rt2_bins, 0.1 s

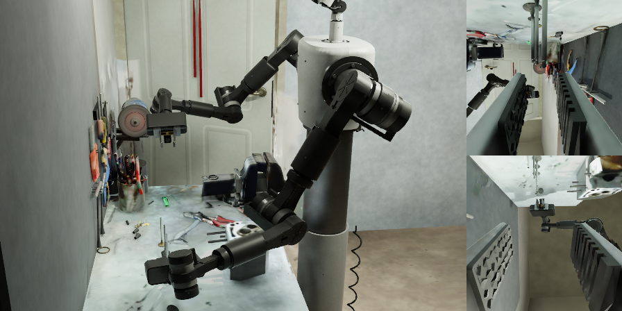R 557 -96 279, -4 92 -40, -100 -3 2, 38. L 560 414 114, 16 -96 -24, 99 17 -1, 20. Camera 521 1776 909, -10 -93 -34, -99 10 0

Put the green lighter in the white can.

0 128 128 128 128 128 128 133 127 128 127 128 128 128 192
